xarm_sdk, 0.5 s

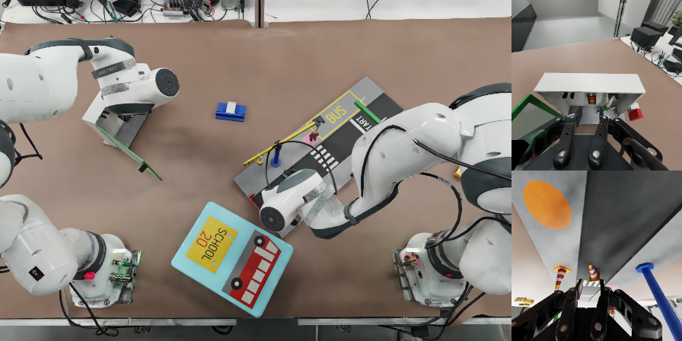R 255 -146 55, 56 -39 -73, 57 82 0, 37. L 472 468 161, 25 66 -71, 93 -36 0, 35. Camera -80 21 1045, 34 1 -94, 0 -100 -1
right.set_servo_cartesian([255.0, -146.5, 55.1, 179.6, 43.0, 144.8])
right.set_gripper_position(368)
left.set_servo_cartesian([472.3, 467.8, 161.5, -180.0, -45.1, 69.0])
left.set_gripper_position(356)

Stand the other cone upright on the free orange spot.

right.set_servo_cartesian([265.0, -149.6, 30.3, 179.7, 42.3, 144.5])
right.set_gripper_position(364)
left.set_servo_cartesian([472.3, 467.7, 161.5, -180.0, -45.1, 69.0])
left.set_gripper_position(360)
